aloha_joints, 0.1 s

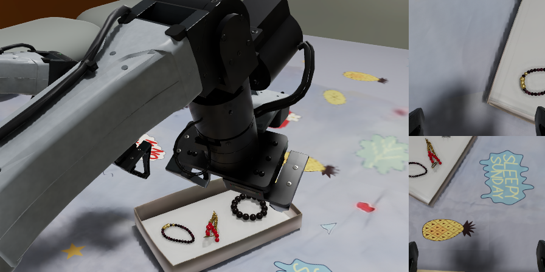R joints -12 77 97 -84 -7 -12, 274 -238 550, 45 3 -89, 3 -100 -2, 97. L joints -19 104 89 -49 -3 -7, 424 68 403, 43 -9 -90, -18 -98 1, 88. Camera -104 -396 852, 76 42 -49, 49 -87 0
[-0.327, 1.819, 1.556, -0.853, -0.048, -0.129, 0.90, -0.214, 1.346, 1.686, -1.466, -0.120, -0.202, 0.99]

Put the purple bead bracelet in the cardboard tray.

[-0.273, 1.789, 1.577, -0.937, -0.042, -0.099, 1.00, -0.214, 1.346, 1.686, -1.466, -0.120, -0.202, 1.00]
